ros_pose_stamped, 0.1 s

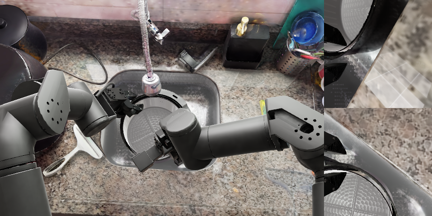R 343 27 -59, -7 -5 -100, 79 61 -9, 35. L 517 161 -63, 35 -32 -88, 78 62 9, 34. Camera 153 54 999, 31 2 -95, 5 -100 0
right_pose: {position: {x: 0.3435, y: 0.0273, z: -0.0586}, orientation: {x: -0.440, y: -0.897, z: 0.040, w: 0.020}}
right_gripper: {position: 0.0349}
left_pose: {position: {x: 0.5165, y: 0.1615, z: -0.0629}, orientation: {x: 0.432, y: 0.868, z: -0.067, w: 0.235}}
left_gripper: {position: 0.0341}

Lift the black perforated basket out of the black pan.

right_pose: {position: {x: 0.3437, y: 0.0277, z: -0.0589}, orientation: {x: -0.440, y: -0.897, z: 0.039, w: 0.020}}
right_gripper: {position: 0.0340}
left_pose: {position: {x: 0.5179, y: 0.1597, z: -0.0618}, orientation: {x: 0.433, y: 0.867, z: -0.068, w: 0.238}}
left_gripper: {position: 0.0339}
